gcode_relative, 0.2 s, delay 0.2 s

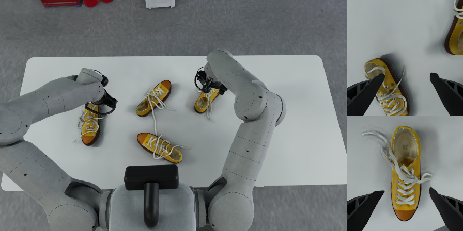R 528 -248 102, 8 -5 -100, 58 81 0, 82. L 450 243 141, 16 2 -99, -38 -92 -9, 82. Camera 14 -42 1157, 34 -2 -94, -2 -100 2

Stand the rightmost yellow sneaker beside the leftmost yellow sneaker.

T1 G91 G1 X0.0 Y0.0 Z0.0 A0.0 B0.0 C0.0 S82.2
T2 G91 G1 X-29.4 Y-76.4 Z-3.6 A1.8 B-0.2 C-20.6 S82.2
